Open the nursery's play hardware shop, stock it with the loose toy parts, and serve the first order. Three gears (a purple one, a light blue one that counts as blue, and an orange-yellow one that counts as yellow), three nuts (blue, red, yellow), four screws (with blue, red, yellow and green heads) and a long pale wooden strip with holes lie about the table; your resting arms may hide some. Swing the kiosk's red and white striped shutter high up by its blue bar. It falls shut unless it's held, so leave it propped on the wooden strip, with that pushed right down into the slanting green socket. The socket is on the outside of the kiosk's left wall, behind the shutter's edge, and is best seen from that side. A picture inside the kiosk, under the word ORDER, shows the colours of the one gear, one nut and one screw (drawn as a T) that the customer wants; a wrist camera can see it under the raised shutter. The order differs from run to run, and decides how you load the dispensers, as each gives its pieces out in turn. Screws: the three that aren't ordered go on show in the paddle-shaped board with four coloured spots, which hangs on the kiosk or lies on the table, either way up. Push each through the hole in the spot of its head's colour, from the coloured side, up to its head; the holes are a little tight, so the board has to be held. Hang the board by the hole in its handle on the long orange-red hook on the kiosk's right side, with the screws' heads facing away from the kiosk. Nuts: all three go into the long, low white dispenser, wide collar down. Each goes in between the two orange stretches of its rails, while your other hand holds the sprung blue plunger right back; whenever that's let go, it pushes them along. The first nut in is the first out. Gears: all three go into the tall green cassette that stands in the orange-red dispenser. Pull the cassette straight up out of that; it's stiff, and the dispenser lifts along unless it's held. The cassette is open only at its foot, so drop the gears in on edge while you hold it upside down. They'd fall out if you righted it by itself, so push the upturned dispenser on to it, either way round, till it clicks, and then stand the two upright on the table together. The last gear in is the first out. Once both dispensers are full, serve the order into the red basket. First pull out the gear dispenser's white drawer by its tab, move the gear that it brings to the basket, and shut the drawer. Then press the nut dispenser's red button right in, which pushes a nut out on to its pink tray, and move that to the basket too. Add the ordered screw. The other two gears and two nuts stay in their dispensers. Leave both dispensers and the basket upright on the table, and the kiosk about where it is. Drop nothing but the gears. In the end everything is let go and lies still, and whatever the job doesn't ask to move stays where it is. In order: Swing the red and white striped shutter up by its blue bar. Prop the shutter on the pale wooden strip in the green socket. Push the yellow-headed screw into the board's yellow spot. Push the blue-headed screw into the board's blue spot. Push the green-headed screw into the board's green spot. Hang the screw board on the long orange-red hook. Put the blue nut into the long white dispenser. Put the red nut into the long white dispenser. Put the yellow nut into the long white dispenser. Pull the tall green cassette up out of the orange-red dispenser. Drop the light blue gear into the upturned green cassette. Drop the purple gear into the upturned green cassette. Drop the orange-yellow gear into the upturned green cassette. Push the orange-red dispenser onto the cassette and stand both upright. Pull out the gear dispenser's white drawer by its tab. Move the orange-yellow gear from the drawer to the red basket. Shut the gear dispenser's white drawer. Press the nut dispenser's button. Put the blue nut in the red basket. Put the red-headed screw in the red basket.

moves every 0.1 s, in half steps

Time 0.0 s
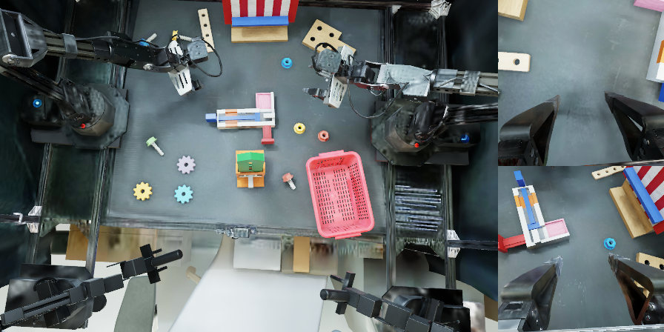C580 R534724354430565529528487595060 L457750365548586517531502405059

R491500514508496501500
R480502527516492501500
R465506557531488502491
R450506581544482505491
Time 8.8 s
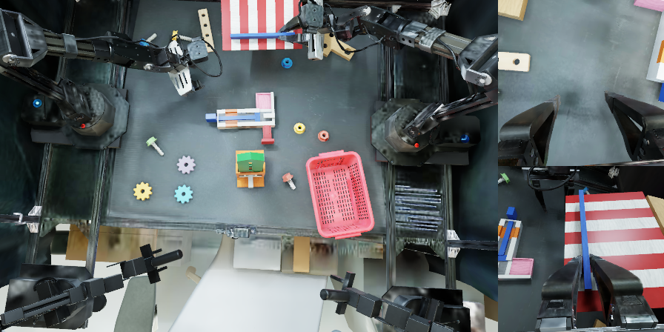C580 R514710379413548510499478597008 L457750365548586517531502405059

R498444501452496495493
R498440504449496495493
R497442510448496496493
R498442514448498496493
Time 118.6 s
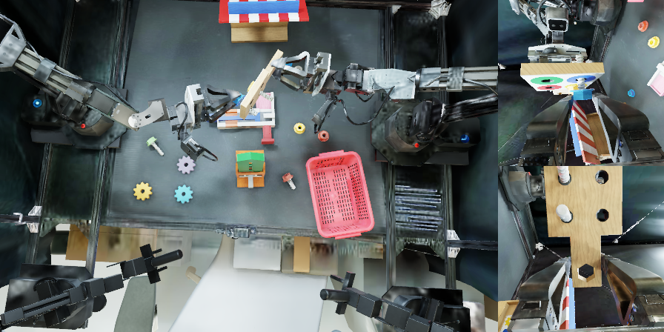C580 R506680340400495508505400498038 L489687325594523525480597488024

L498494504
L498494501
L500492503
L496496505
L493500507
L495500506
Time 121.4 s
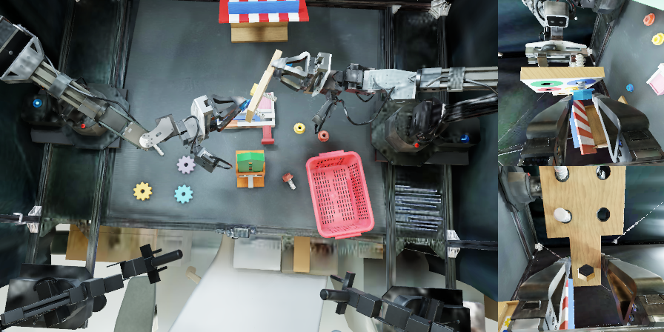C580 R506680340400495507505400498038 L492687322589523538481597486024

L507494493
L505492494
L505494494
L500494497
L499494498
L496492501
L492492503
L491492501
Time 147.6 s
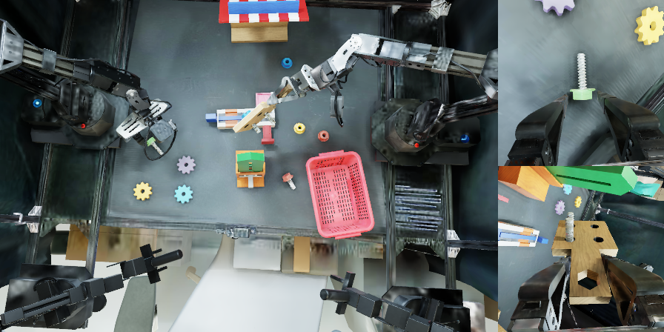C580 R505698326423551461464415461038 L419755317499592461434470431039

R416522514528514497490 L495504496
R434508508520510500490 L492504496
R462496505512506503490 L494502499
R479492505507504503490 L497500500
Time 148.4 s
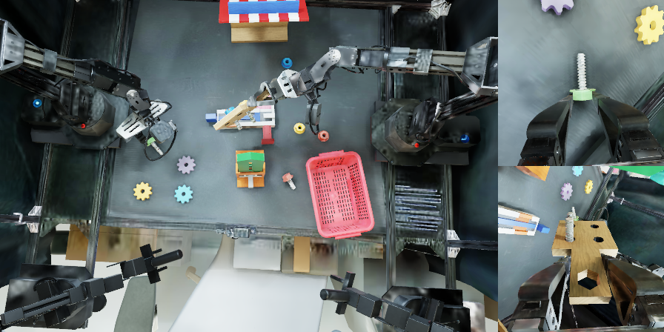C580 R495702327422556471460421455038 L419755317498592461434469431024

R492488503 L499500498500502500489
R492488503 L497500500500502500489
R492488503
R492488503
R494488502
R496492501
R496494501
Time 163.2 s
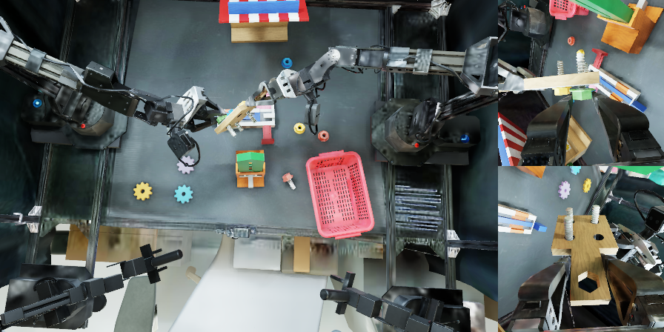C580 R494700327422555471461421454038 L478710321578563502441574466024

L513492488502498496490
L510492490
L510490493
L508490494
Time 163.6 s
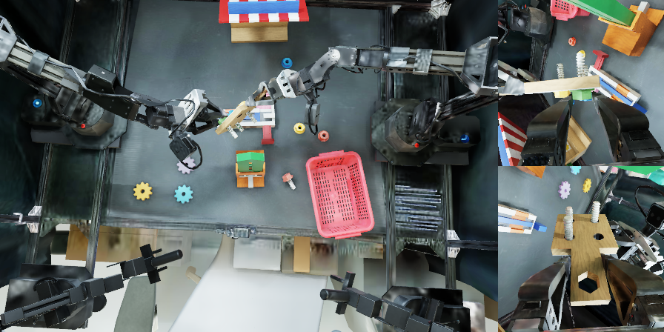C580 R494700327422555471461421454038 L478710319578562504442574466024

L508490497
L508490497
L504490499
L502490503
L503490500
L503490500
L503492500
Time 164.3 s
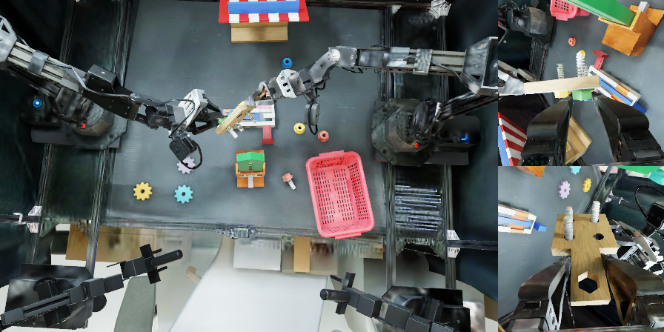C580 R494700327422555472461420454038 L478710320578562504442574466024

L503492500
L498494501
L495498504
L495496504
L497498502
L498498504
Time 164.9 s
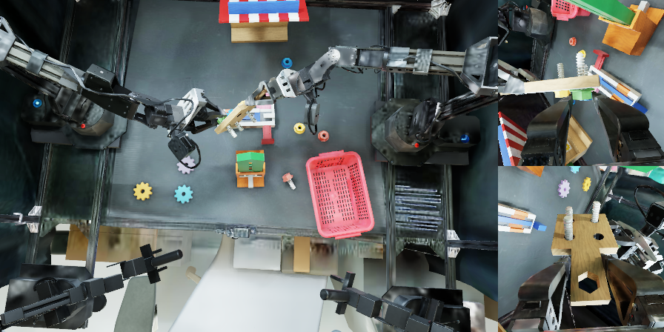C580 R494700327421555472461420454038 L478709320579562503443575466024

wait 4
L503498498500498500490
L507496493499494498490
L509496489499494498490
L514496485500494497490
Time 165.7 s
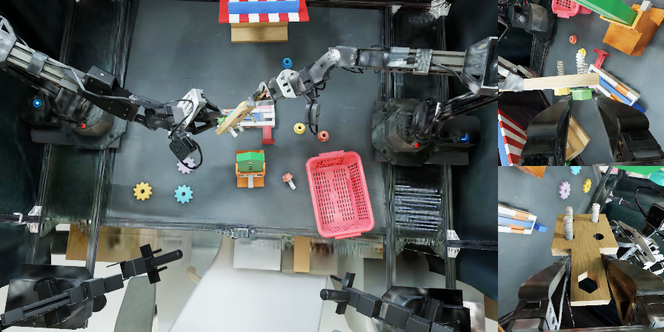C580 R494700327422556471461421453038 L478710320578562506444574463024

L512494486
L509492489
L508492494
L508494494
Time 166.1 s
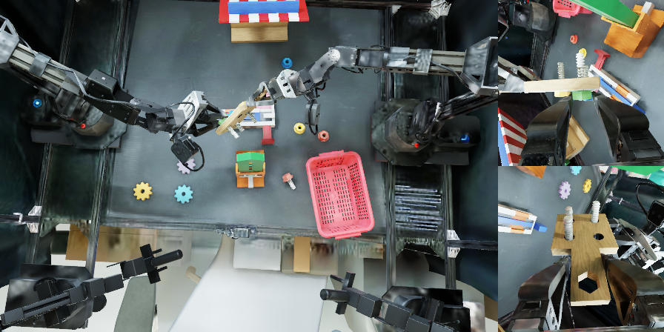C580 R494700327422555471461421454038 L478710319579561507445575463024

L504492495
L504492499
L504492499
L503492498
L503494498
L505494496
L501494502
L498496504
L498496501
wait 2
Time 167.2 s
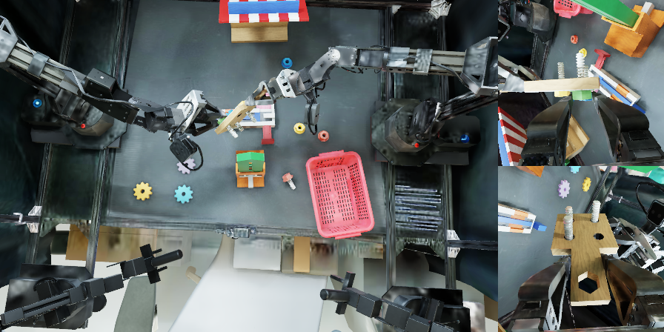C580 R494700327421555472461420454038 L478710319579561507445575463024

hold
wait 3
L501498502500500500514
L501498502500500500512
L500500500500500500508
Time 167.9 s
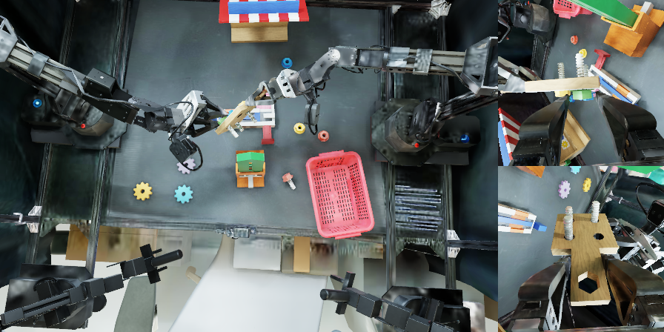C580 R494700327422555472461421454038 L478710319579561506445575464034

hold
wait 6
L496496501
L490492500
L477482499
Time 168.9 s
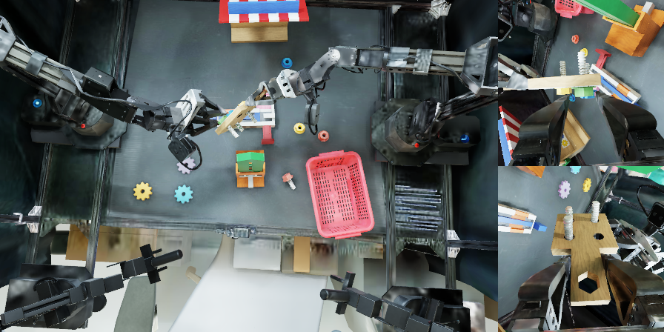C580 R494700327422555472461421454038 L478709320579561507446575463034

L465476496
L457474492
L459476491
R505498496491502501490 L468482493
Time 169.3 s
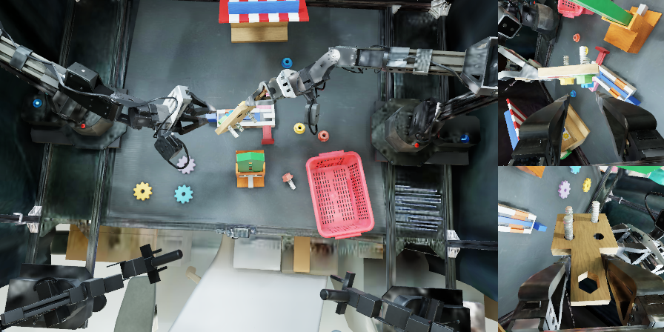C580 R494700327421555471461420454038 L471703319580560507446576463034

R510496493484504502490 L474488494
R522494489468510501490 L479508498509500506500
R530494483454516498490 L478524501518500511500
R534488483441520501490 L467536512538498515506
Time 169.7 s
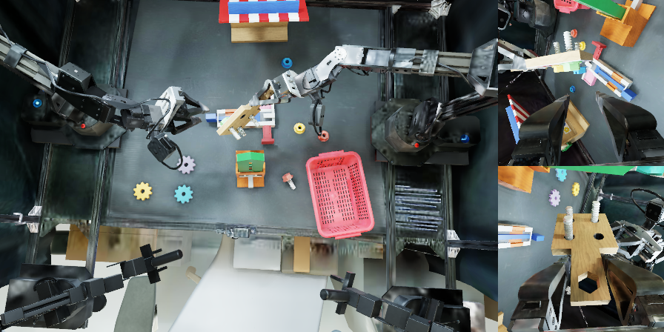C580 R497698325419547466460412474038 L467703320578562512444576467035

R536484481434522501490 L458542521553498518506
R536478489430524502490 L453528527569496514508
R535476494428526503490 L453510531577494508505
R533474501429526507490 L459480525581494496508
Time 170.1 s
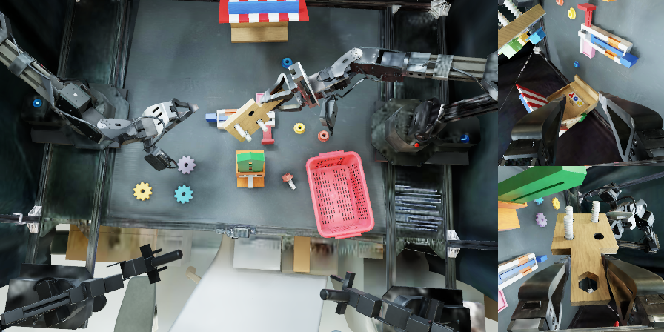C580 R503693323412530463462409517038 L458706325572558538439579496045

R529472509430526509490 L467454519580494484506
R508470521428528510490 L492428496576496472505
R486468532429528512490 L517412475571496466500
R459476542434528511490 L545416460560498464500
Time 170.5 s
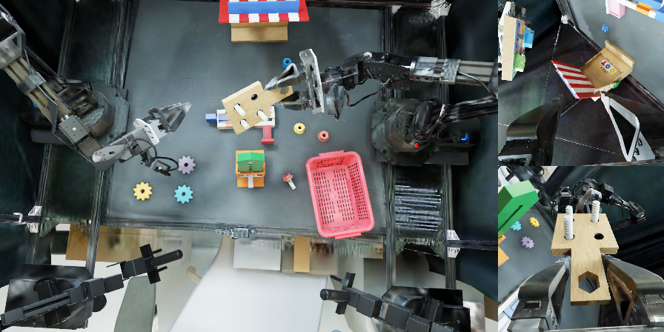C580 R504686327405508471476422558038 L458695324577525559450581531050

R441486548440526509490 L565426450549502465500
R444496536455520506490 L564450466534502475500
R455494523469512505490 L557468486523500484500
R473496507484506505490 L540484503513500491500
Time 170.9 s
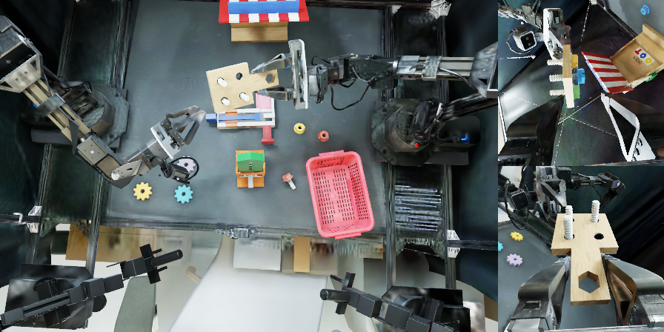C580 R496685335401499483487439578038 L468688319580503560461579547050

R486498498492500503490 L527490507506500495500
R491500491 L515494504
R495500489 L507494500
R496500491 L504494499
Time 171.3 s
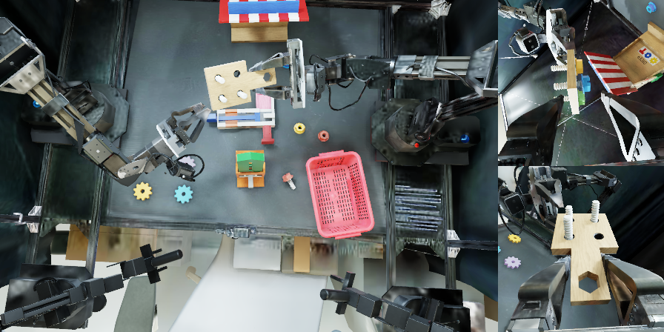C580 R495685335401498484488440579038 L470688320580501560462579549050

R496498491 L503494498
R496498491 L501496502
R496498491 L501496502
R496500491
R496498491
R496500491
R497500490
R497498490
R496500491
R496500491
R496498491
R496500491
R496500491
R496498491
R496500491
R497498490
R497498490
R496498491
R497498490
R497498490
R496500491
R497498490
R497498490 L502500499
R497498490 L504498502
R497498492 L509500506
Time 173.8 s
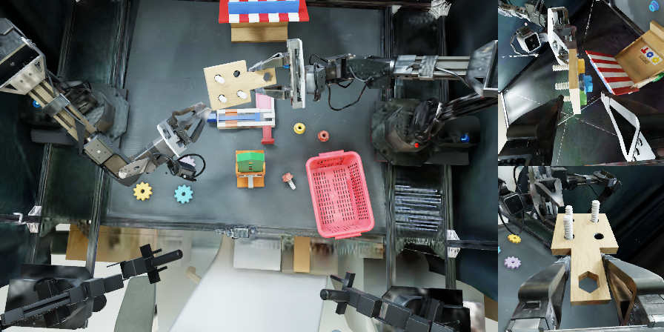C580 R495685335401497484488440579038 L471687320580500560463579549050

R497498490 L513498508
R497498490 L515500511502502499500
R496500491 L518498511
R497498490 L517500513
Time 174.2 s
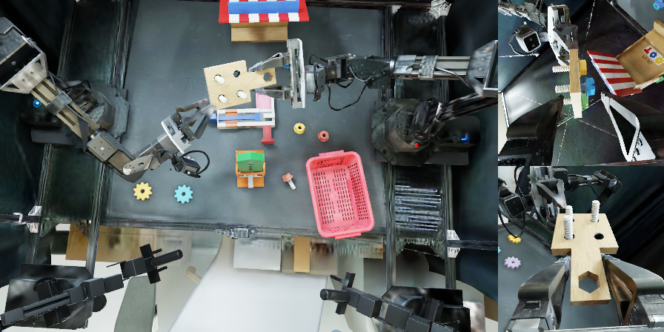C580 R495685335401497484488440579038 L473686322580499560463579550050

R497498490 L515500511
R496500491 L511502509
R497498490 L509502506
R496500491 L507500503
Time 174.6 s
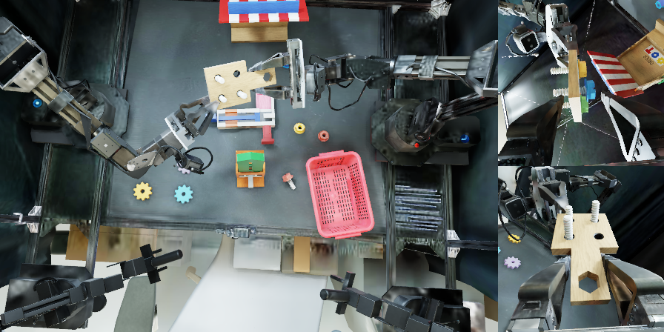C580 R495685335401497484488440579038 L475686324580499560463579550050

R497500490 L503502500
R497498490
R497498490
R496498491
R497500490
R497498490
R496500491
R497498490
R496500491
R497500490
R497500490
R496500491
R497500490
R497498490 L501500502
R497500490 L504498505
R496500491 L504500505
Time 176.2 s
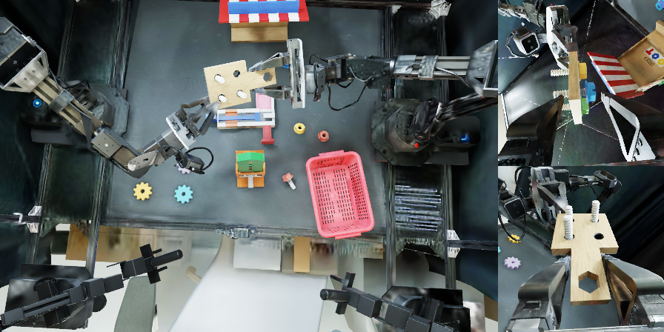C580 R495685335401497484488440579038 L476687324580500560463579550050

R497500490
R497500490 L500498503500500500464
R496500491 L501498502500500500464
R497498490 L500498503500500500476
